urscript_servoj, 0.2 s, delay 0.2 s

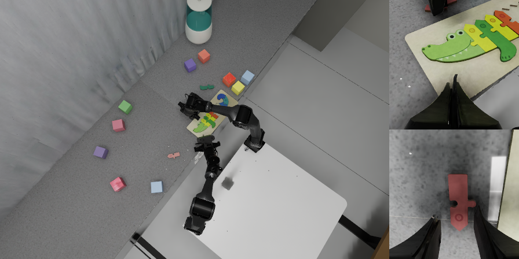R joints 19 112 -90 -6 66 115, 402 -178 18, 16 -9 -98, -99 0 -16, 37. L joints -69 104 -60 77 26 -99, 237 -109 17, 63 -45 -63, -61 -79 -5, 0. Camera 80 183 1365, 17 -22 -96, -79 -61 0
servoj([0.3340, 1.9518, -1.5768, -0.1059, 1.1560, 2.0042]) # right
rq_move(158) # right
servoj([-1.2119, 1.8087, -1.0486, 1.3403, 0.4515, -1.7214]) # left
rq_move(255) # left

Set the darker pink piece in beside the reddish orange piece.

servoj([0.3429, 1.9120, -1.5976, -0.1190, 1.1774, 1.6239]) # right
rq_move(156) # right
servoj([-1.2129, 1.8127, -1.0535, 1.3129, 0.4602, -1.6983]) # left
